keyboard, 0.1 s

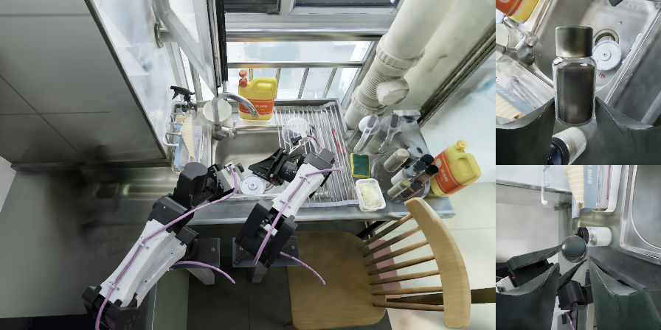R 38 753 399, -77 28 57, 39 92 8, 36. L -71 793 382, 55 51 66, 52 42 -75, 44. Camera 962, 2 88 48, 100 -2 0

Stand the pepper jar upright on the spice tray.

R> a4 f2 z24 L> x44
